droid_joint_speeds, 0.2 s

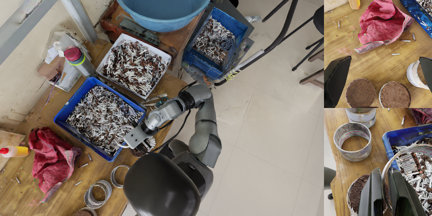R joints -58 -59 28 -46 71 59 17, 198 11 126, 13 78 -61, 99 -13 4, 7. L joints 18 80 72 3 -27 60 -84, 214 365 205, 71 -34 -62, -39 -92 5, 82. Camera 92 -36 794, 16 -20 -97, -75 -66 1

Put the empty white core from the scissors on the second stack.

[-0.71, 0.67, 0.51, 0.13, 0.00, 0.39, 0.01, 1.00, 0.00, 0.00, 0.00, 0.00, 0.00, 0.00, 0.00, 0.00]
